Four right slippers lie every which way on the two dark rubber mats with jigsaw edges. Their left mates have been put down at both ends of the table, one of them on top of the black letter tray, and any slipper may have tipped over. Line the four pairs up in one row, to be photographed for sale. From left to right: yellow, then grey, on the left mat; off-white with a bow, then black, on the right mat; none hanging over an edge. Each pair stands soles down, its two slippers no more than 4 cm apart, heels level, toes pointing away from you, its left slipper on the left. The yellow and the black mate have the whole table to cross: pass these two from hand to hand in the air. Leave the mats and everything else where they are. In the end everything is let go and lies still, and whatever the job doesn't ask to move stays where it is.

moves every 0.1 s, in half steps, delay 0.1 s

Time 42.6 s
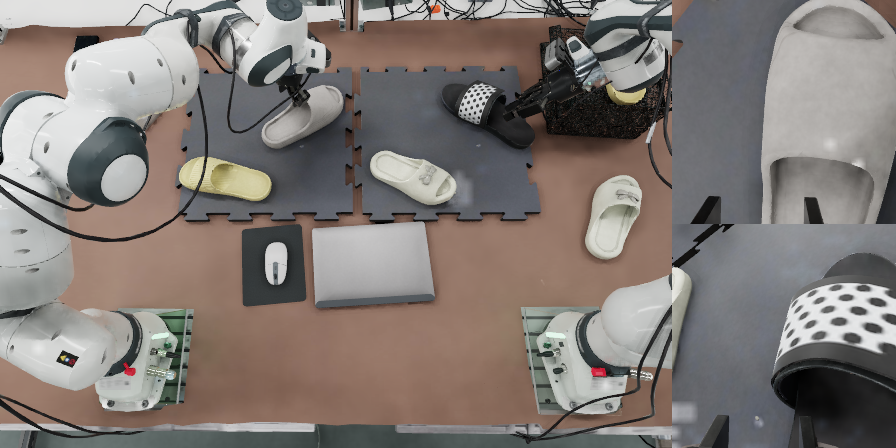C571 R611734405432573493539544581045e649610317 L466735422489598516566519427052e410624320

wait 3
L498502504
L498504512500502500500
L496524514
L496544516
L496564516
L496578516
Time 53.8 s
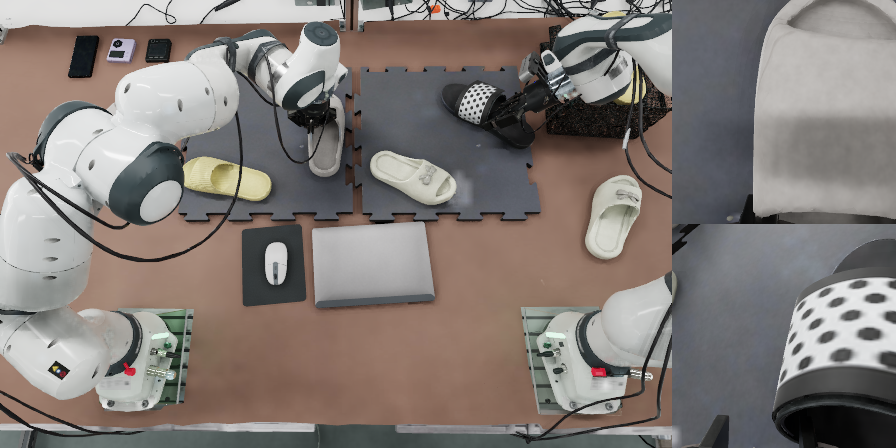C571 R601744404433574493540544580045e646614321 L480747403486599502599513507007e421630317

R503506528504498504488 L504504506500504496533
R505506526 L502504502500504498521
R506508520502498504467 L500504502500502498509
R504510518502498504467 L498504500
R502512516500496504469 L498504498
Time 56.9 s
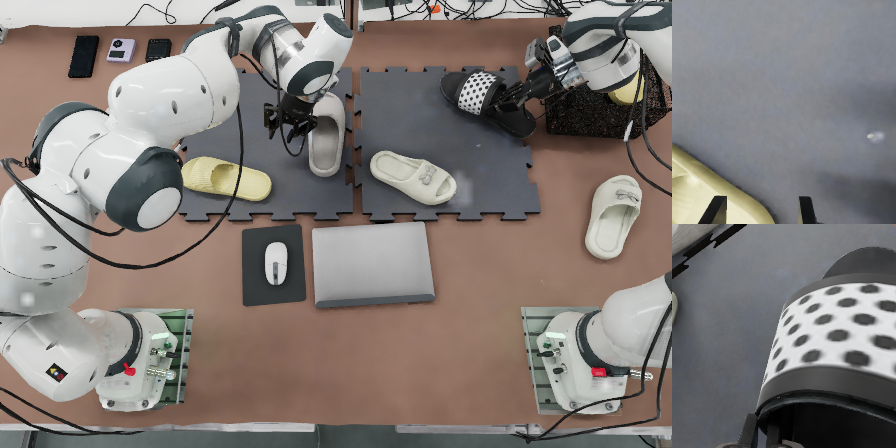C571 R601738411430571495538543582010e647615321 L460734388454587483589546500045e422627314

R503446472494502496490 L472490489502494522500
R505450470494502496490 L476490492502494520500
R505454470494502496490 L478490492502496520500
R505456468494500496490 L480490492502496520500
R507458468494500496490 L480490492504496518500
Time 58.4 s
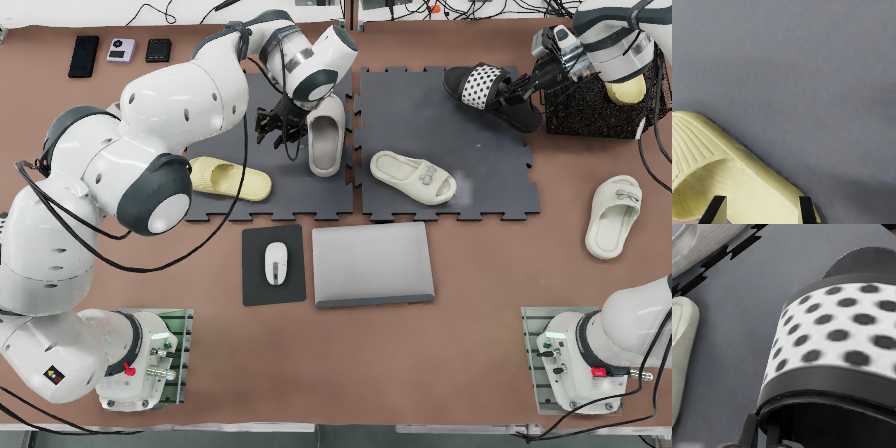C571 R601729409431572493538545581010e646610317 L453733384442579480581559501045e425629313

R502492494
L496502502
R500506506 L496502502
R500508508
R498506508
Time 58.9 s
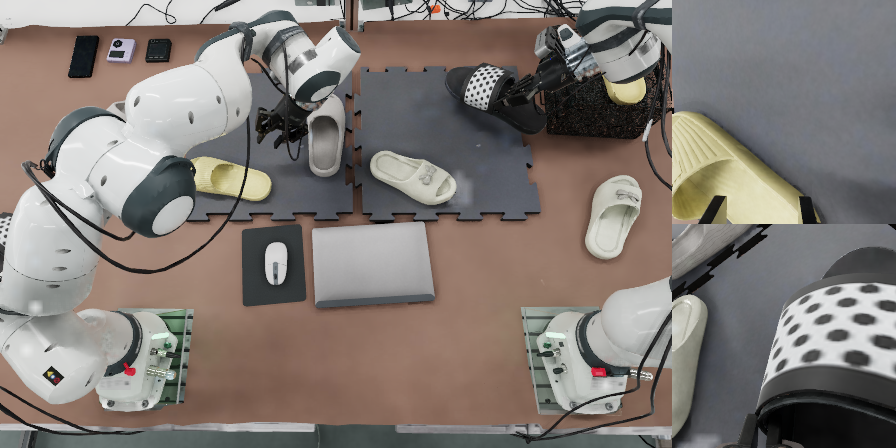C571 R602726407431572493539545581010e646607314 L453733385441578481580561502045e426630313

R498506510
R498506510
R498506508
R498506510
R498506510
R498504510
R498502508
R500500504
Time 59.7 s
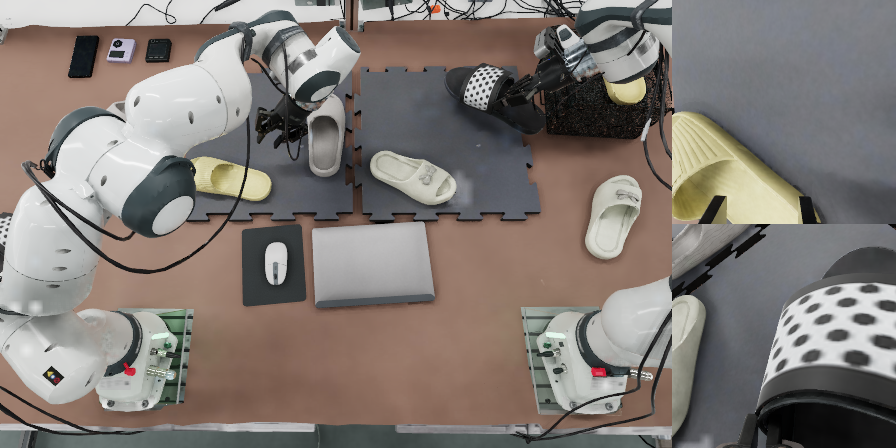C571 R601727407431572493539545580010e646608314 L452733385441578481580561502045e426630313

hold
hold
hold
hold
R502498496500512500490 L476498484496500512500
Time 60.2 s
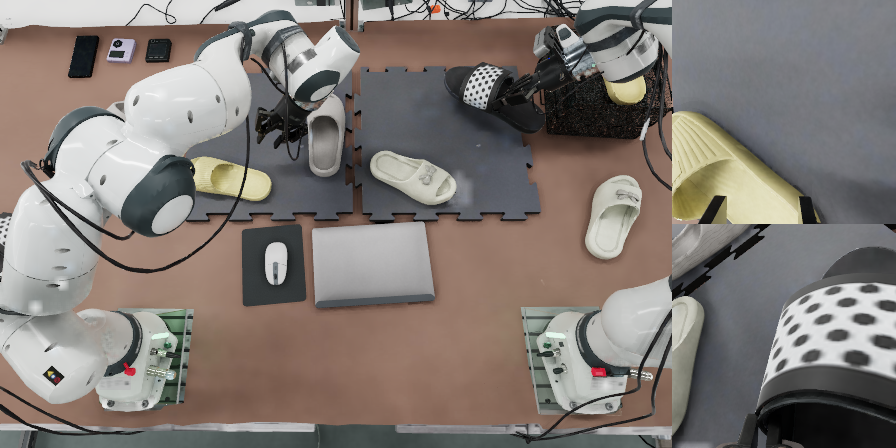C571 R601727408431572493539545581010e646608315 L453733384441578480580560502045e426630314

R504496494500524500490 L451498469494500524500
R504494490500536502490 L427498455491498536500
R502488482498542504490 L417500446491498544500
R503482474498540504490 L427502451495498540500
R505476472498540504490 L425500450497498542500
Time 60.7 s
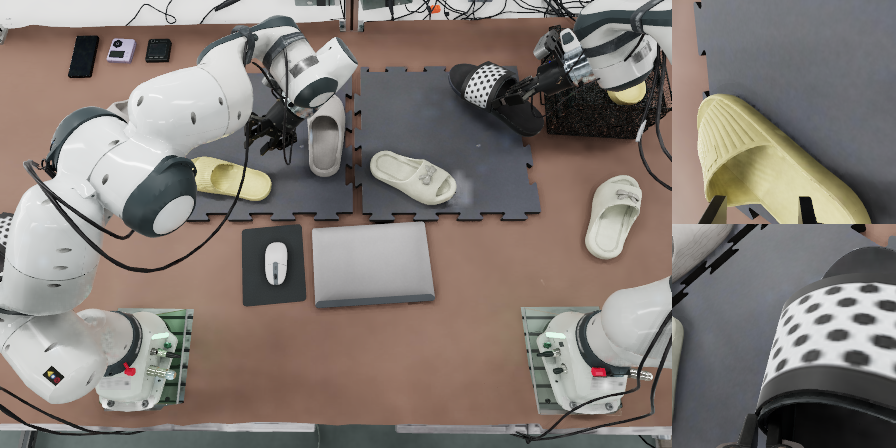C571 R602729410430572503550545574010e646607313 L443733379431568475570571498045e426631314

R505472472498544504490 L421496450497498544500
R507472474498540502490 L429492455497500542500
R509474472498544502490 L425502460499500540500
R509472472498548502490 L423512464499500538500
R511474470498554504490 L440510475501500530500
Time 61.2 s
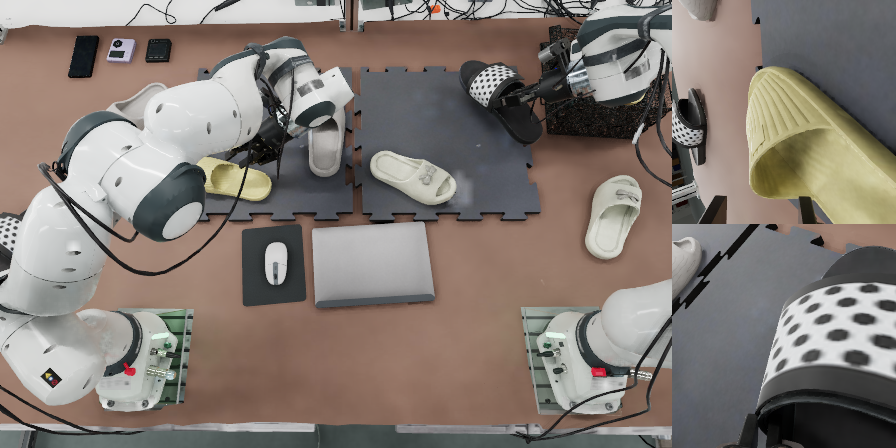C571 R602727409432570519565547560010e644603307 L430733370418549472553585495045e428633313

R511474466496556504490 L460506485502500520500
R511482466496556504490 L480498494504500512500
R511488468496556502490 L490490498504500510500
R509494472496554502490 L494488500506502508500
R506498476498550500490 L494488500506502508500
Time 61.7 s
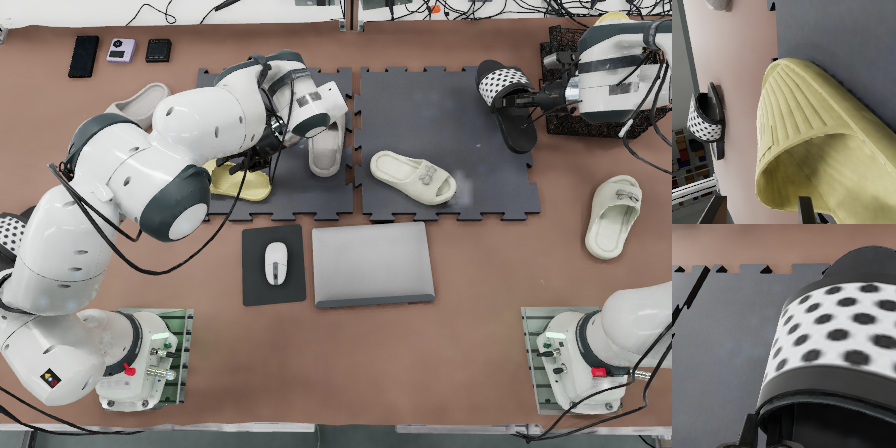C571 R603726408440569540580550533010e641599301 L425735368414542470546589494045e429635313

R506516478500534500490 L496492500504502506500
R508530480502520498490 L498496498
R512538482502512498490 L496500498
R514540488502508496490 L496502498
R512542490 L496502498
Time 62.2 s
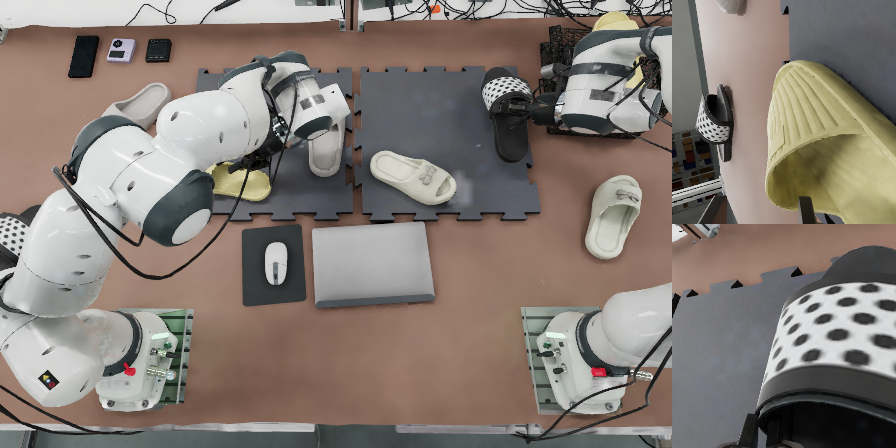C571 R603730406447569550584552518010e639598301 L425734368413540472543590495045e431635312

R510536494 L496502500
R510530498
R508526502
R508524504
R508524504
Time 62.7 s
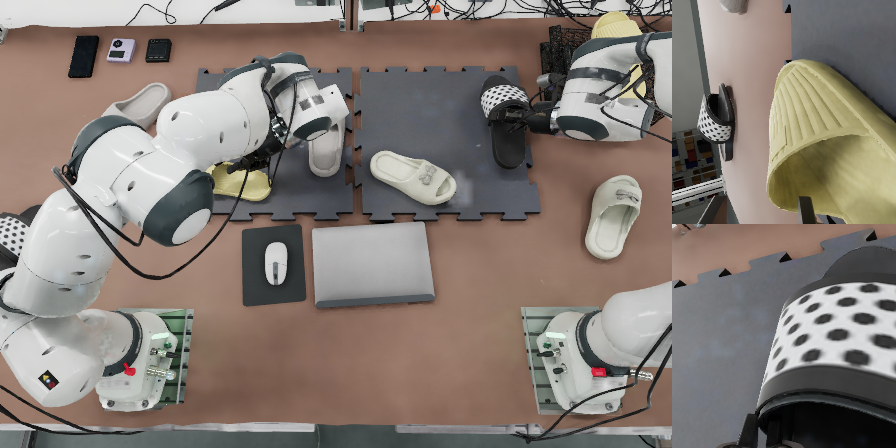C571 R603735405448569550584552517010e640600304 L424734368413540472543590495045e431635312

R506522504
R506516502
R506512502
R506506502
R506504502
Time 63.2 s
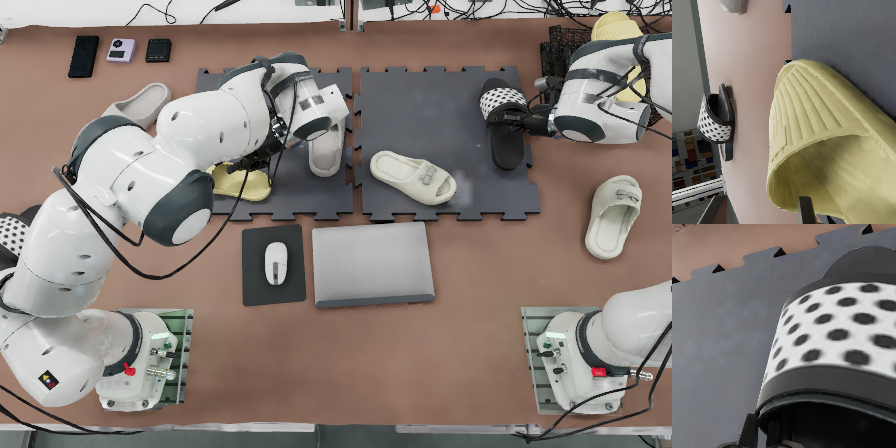C571 R603738405448569550584551516010e640602306 L424734368413540472543590495045e431635312

R506502502
R506504500
R504504500
hold
hold
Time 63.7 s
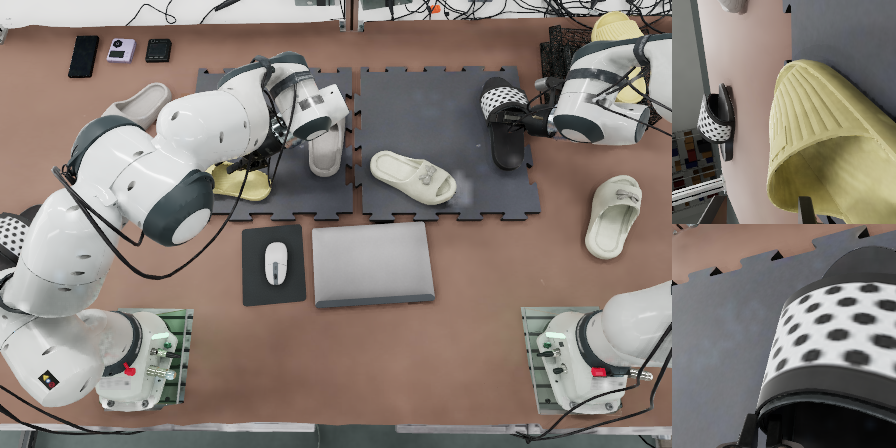C571 R604738405449569551585551516010e640602306 L424734368413540472543590495045e431635312

hold
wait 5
R498508502498500506490 L496502502500498500500
R498514504496502510490 L492506506
R496520504496502512490 L478514500
R496520506496502512490 L464520493
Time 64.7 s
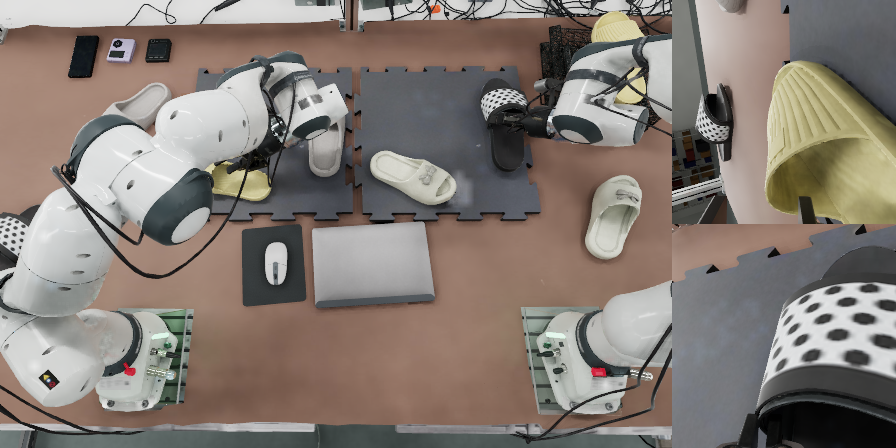C571 R604740405449569551585551516010e639602307 L423734368413540471543590496045e430635312

R496516508498502510490 L446528483
R496512508500502510490 L434528477
R496504508500502508490 L437522473
R498502506500500508490 L442512475
R498502504500500506490 L460500481
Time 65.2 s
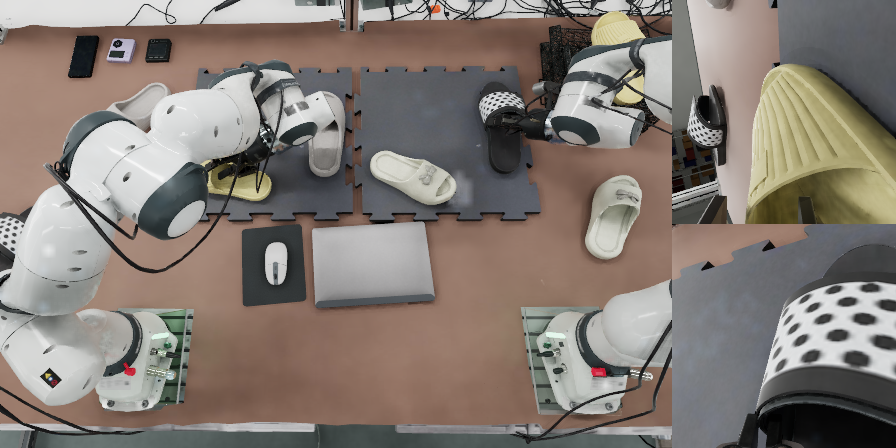C571 R604742405448569551584553514010e640604309 L415741366413540470544590494045e428634314

R498502504500500506490 L476492488
R498502504500500506532 L490488492506500500491
R498502504500500506532 L500490496506500502491
R498502504500500506532 L502490498504500502492
R500504502500500504519 L504490498
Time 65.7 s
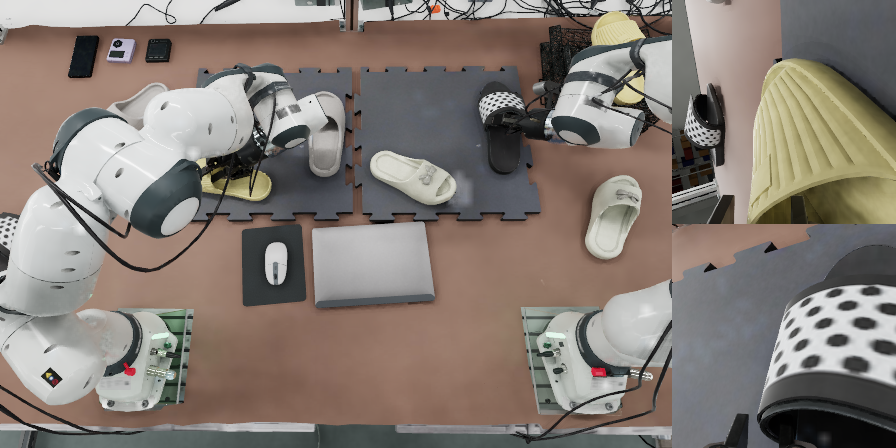C571 R603742406447568551583554515029e640604310 L412742365414541470544590495036e427632314

R502504498500500502506 L504490498504500502464
L504490498504500502464
R498498496 L504490498504500502465
R498496496 L504490498504500502481
R498496496 L508498498504500500493
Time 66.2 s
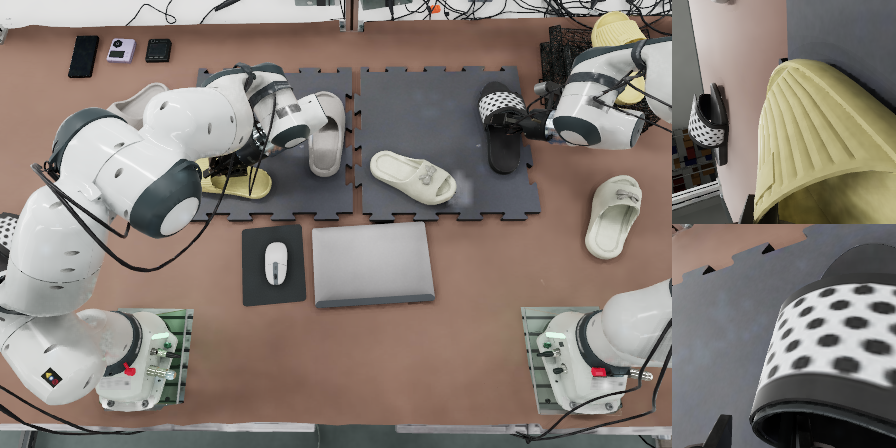C571 R604743406446567551582555514041e641605311 L412741365413540470543590495006e427631313

R498496496 L506498498504500500495
R498496496 L504498498
R498496496
R498496496
R500496498
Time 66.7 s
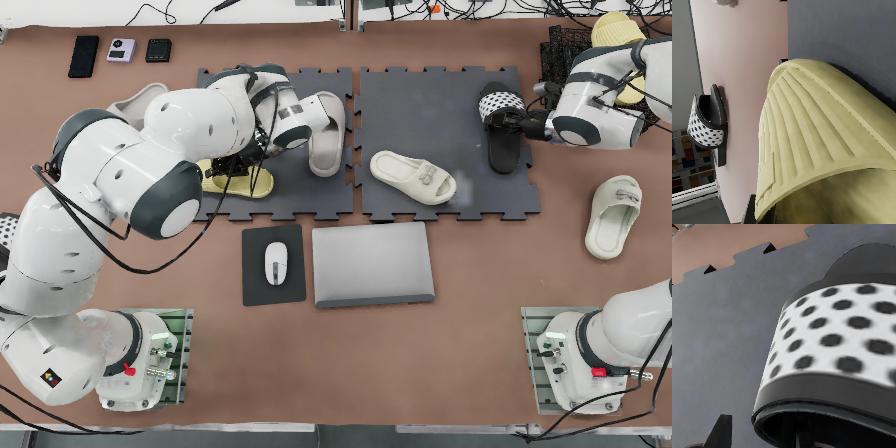C571 R603743406446567551582555514041e641605310 L413740365413540472543590496004e427631313

R500496498 L496500496
R502496498 L496500496
R512482486 L496500494
R524468476 L496498494
R537446465 L496498494
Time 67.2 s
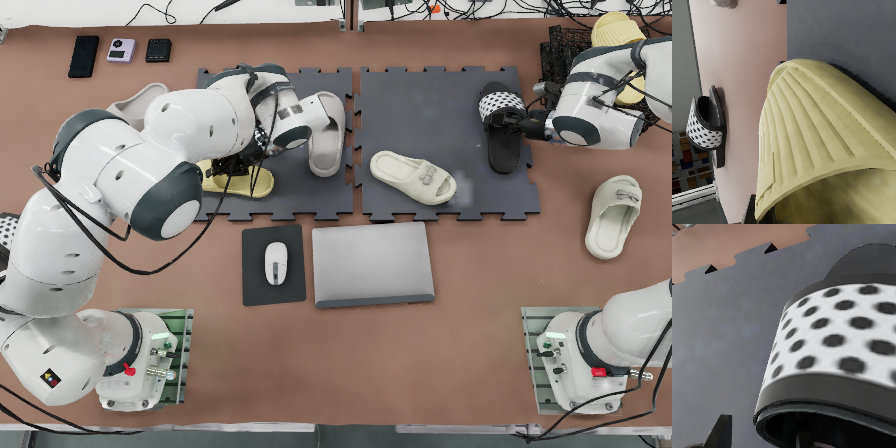C571 R604743406446567551582555515041e641604309 L413741365413541472543590497004e427631313

R545424453 L498500496
R541424455 L500500496
R525410462
R511404472496500506500
R500398480496500506500
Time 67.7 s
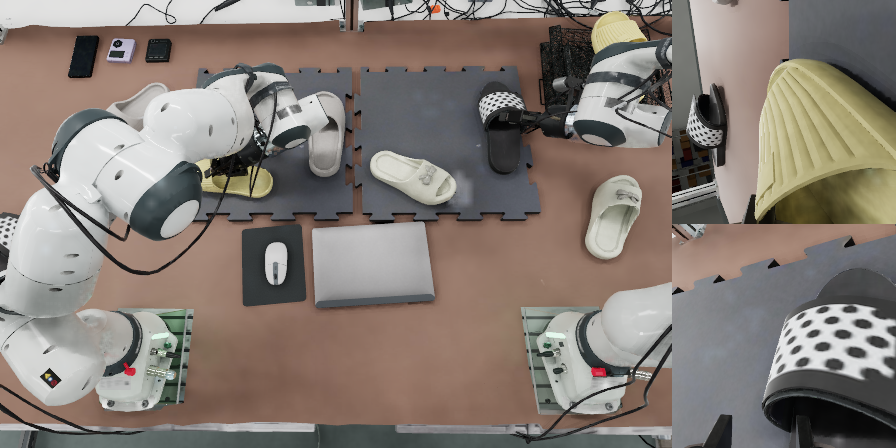C571 R610732402447567552583553516041e641598299 L412740365413541471543590497004e427631312

R496422486 L502490498
R494450488496502502500 L502480498
R494478486 L502456498
R494496486494502502500 L500438500
R498502488494502502500 L500428498
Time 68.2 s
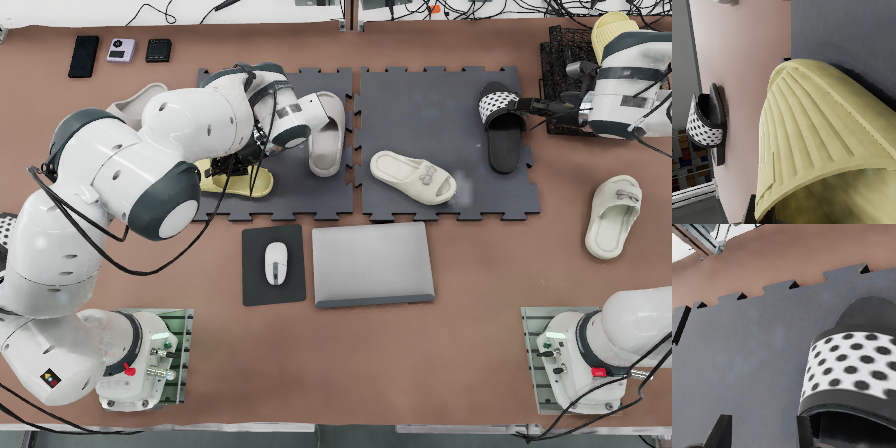C571 R610720401446566552583554517041e640593289 L413739365414541471544590497004e427629312

R498502492494502502500 L498440500
R498498494494502502500 L496446500
R498498496494502502500 L494454500
R498498496 L492458500494502504496
R500496498 L494462502494502504496
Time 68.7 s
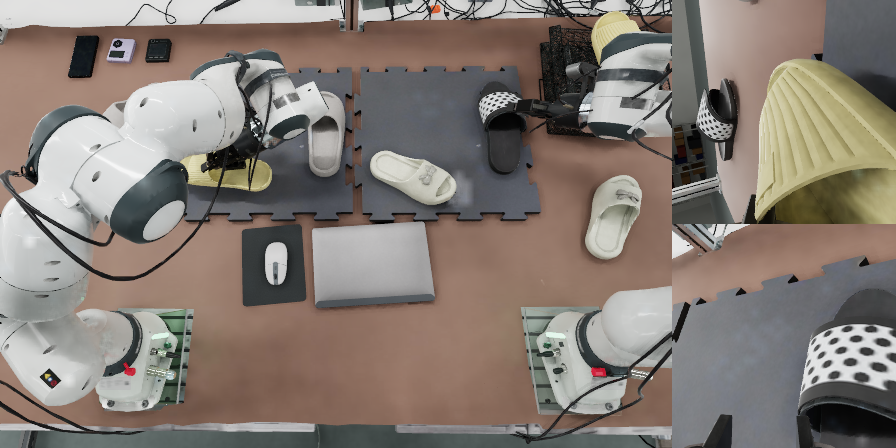C571 R610721400446567551582555515041e640593289 L414730365414542471545589499004e425624309

R500496498 L494464502494502504496
R500496498 L494464504494504504496
L494464504494504502496
L494464504494504502497
L494468506494504502497
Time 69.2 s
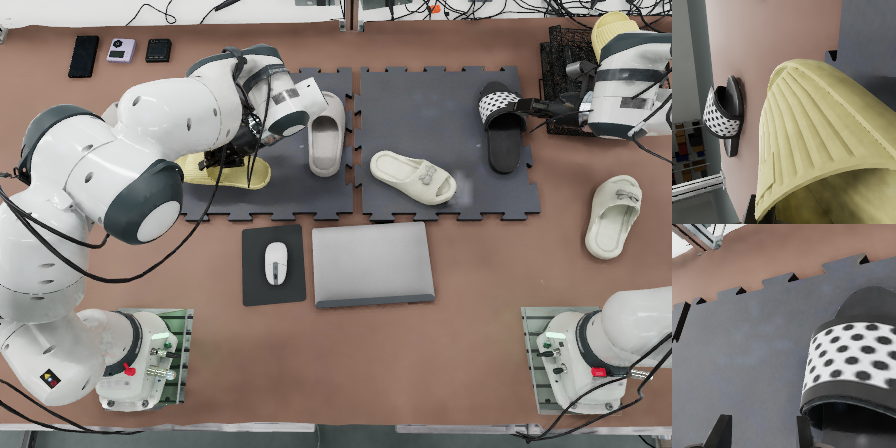C571 R609720400446567551582555514041e639593289 L413727364414542470544590500004e424622309

L494472506494504504497
L494478506494504504497
L494482506492504504497
L494484506492504504497
L496484506494504504497
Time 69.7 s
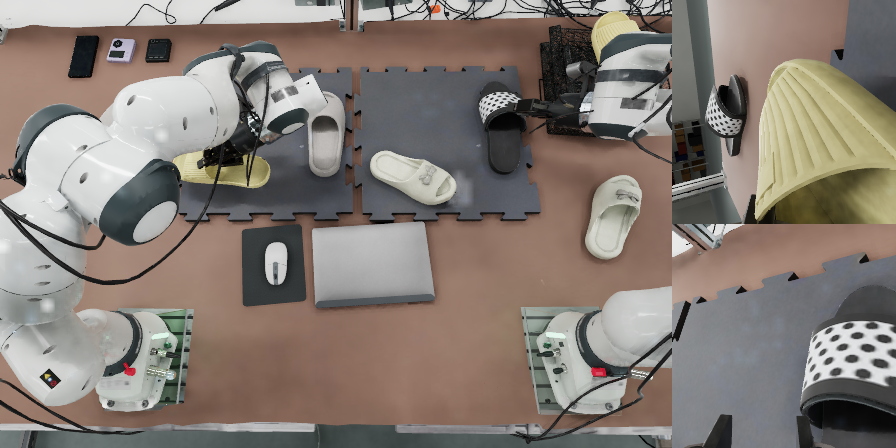C571 R610720400446567550582555514041e639593288 L413725364414542470544590499004e423621308

L498486508496504502497
L500488510
L500490510
L500494510
L500498508
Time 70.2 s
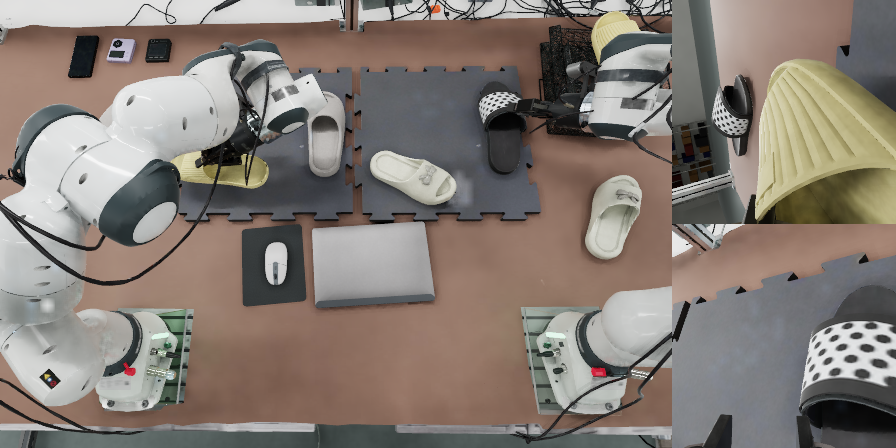C571 R610720400446567551582555514041e639593288 L413723364414541470544590496004e423621308

L500500504
hold
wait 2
R482504494494490496500 L504502516500514502497
R464508485488480490500 L507502532498526502497
R440510477480472486500 L515504548498540502497
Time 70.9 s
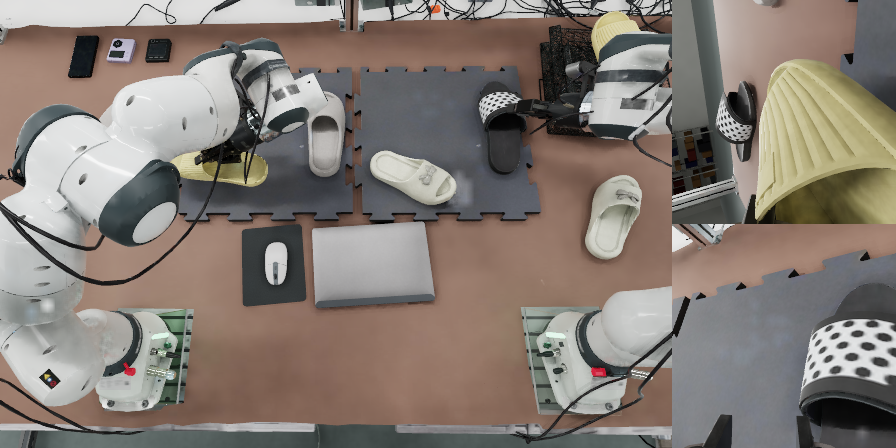C571 R609721399446569548583554516041e639593288 L412722366412540473543590495004e424621307

R425510474476466486500 L523510556498548500497
R418508476476464484500 L523512558498554500497
R416510478476462484500 L521512558498556498497
R416512480476462486500 L517510556498556498497
R418516480474462485500 L515506554496556496497
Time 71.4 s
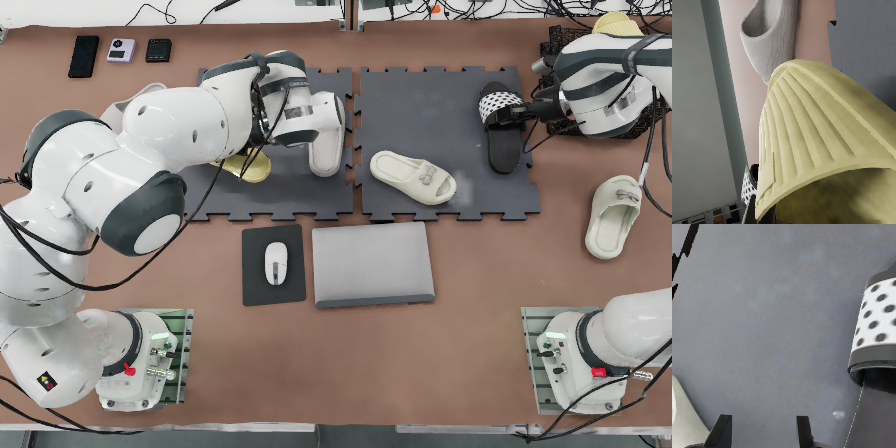C571 R597722392447582523584546528041e637593289 L417721379407536502535592482004e426621305

R418522484472462487500 L513502552496554496497
R416526488470460487500 L513500550496554496497
R414530492470460487500 L513498548496554496497
R414532496470460487500 L513498546494556496497
R412532496470460487500 L513498544494556496497
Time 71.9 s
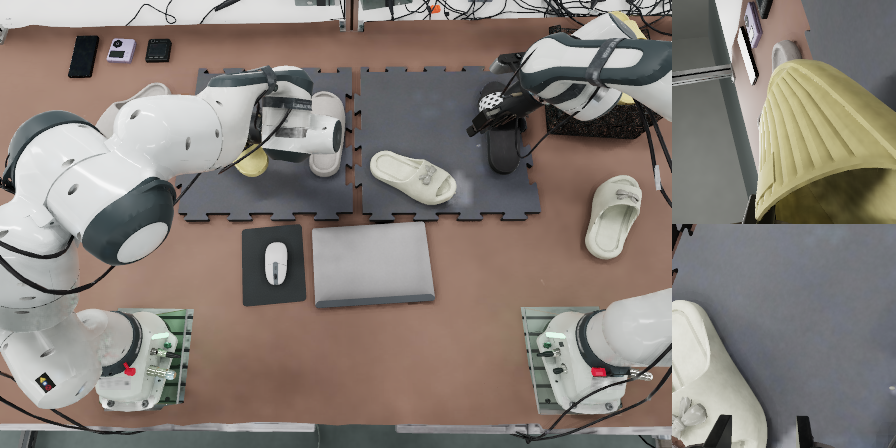C571 R583722384457590495581541542041e635595293 L420720393412534534524592470004e424616301

R410532496470460485500 L513498544492556494497
R410530496468460485500 L511498544492554494497
R408530496468460485500 L509498544492554494497
R408530498468460487500 L509502544492554496497
R408530498468462487500 L509506544490554496497
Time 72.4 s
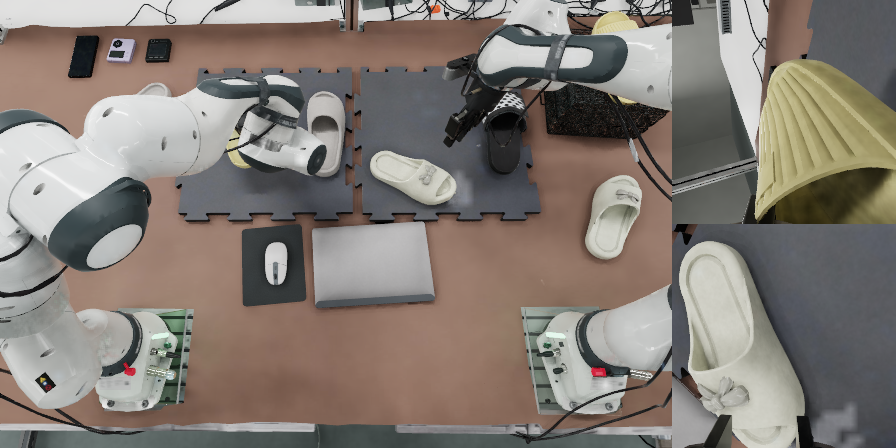C571 R569724378474592469573539556041e629602304 L425718405430533564509592463004e419610298

R406530498466462487500 L505522534490550496497
R406530496466460487500 L504538524490548494497
R404532496466460487500 L500566506492534492497
R408534496468462487500 L496582492494520490497
R426534503474474491500 L496576484496508490497
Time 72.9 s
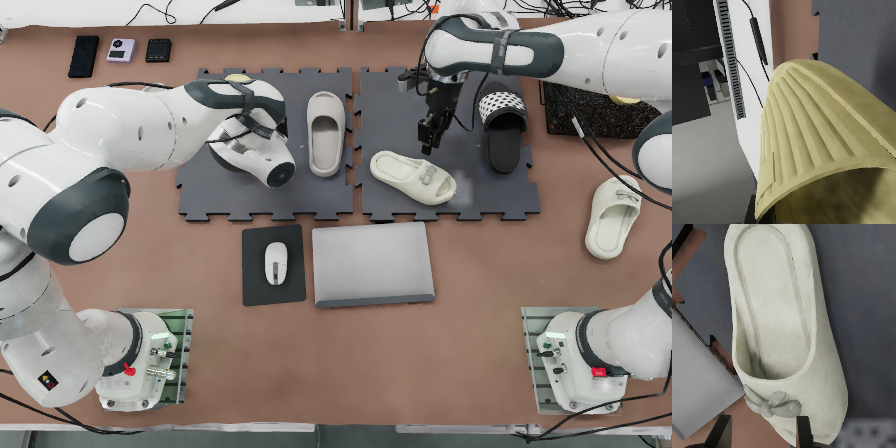C571 R556725373497586449562541566041e619615317 L427721414452533581493591459004e414607298

R434536503476476494500 L500576488496504490497
R446534501478478496500 L502574492498500490497
R450532497478480498500 L504572494498500488497
R454530497480484500500 L506564496498498488497
R464534497482486502500 L508550500498498488497
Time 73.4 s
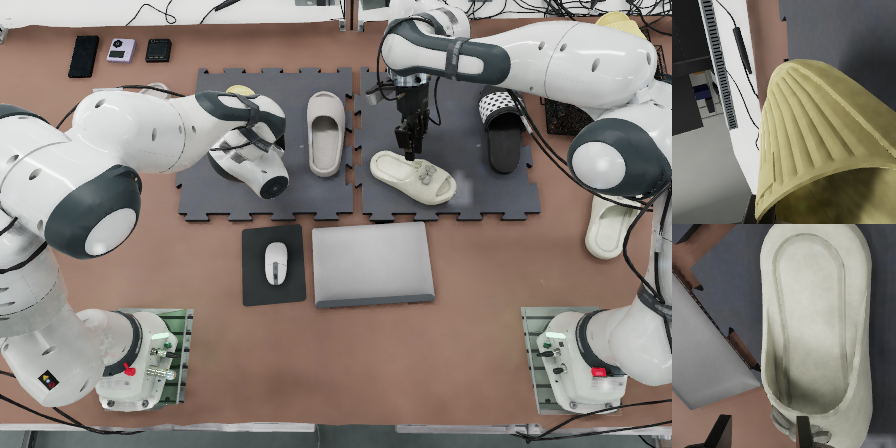C571 R547728370513579440555544571041e608631325 L426730412455534583492590458004e416610300

R474536495484490502500 L508538502498498488497
R482536496486490504500 L508530502498498488497
R486534494486492504500 L506528500498498488497
R486532492488490504500 L506528498498498488497
R486532490488490506500 L504528498498498488497
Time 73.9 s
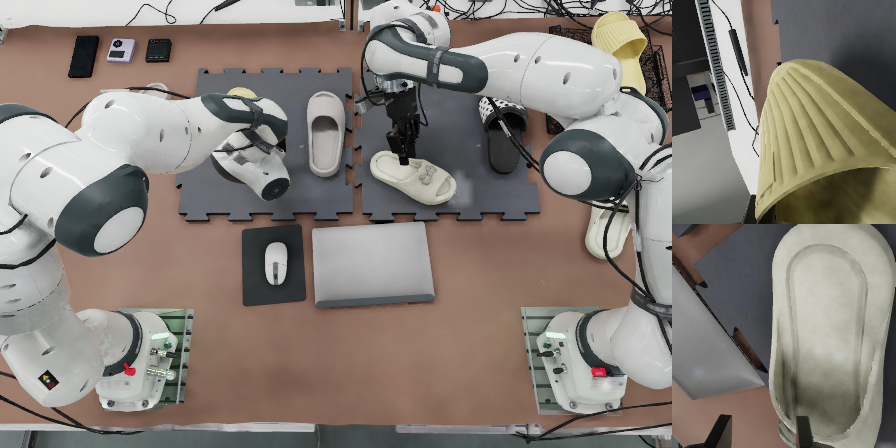C571 R544730368520575438553545572041e603640327 L426732413455534583492590458003e417611301

R486530490488492506500 L502526498498498490497
R488528494488494508500 L500520500498498494497
R490524498490494508500 L500512502
R492522500490496510500 L500504502
R492522500490496510500
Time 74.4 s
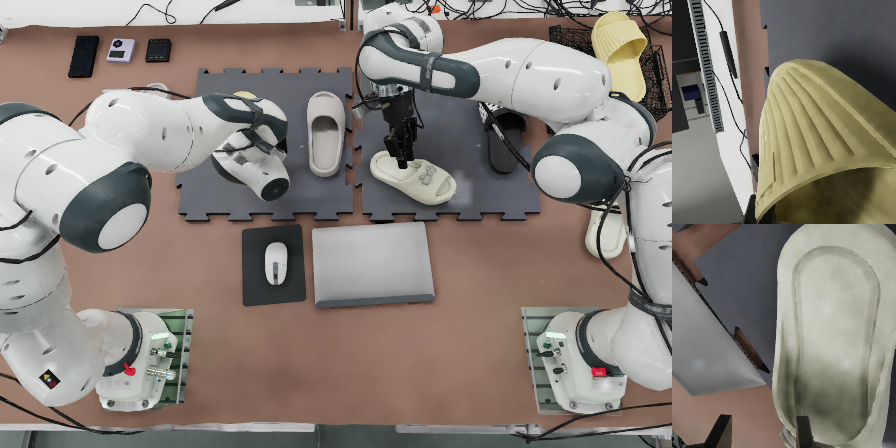C571 R543732367523574437552545572041e601644327 L426735412456537582496590457003e418612303

R492520500490496510500
R492520500492496510500 L500496498
R494516502494498508500
R498508502496500506500
hold
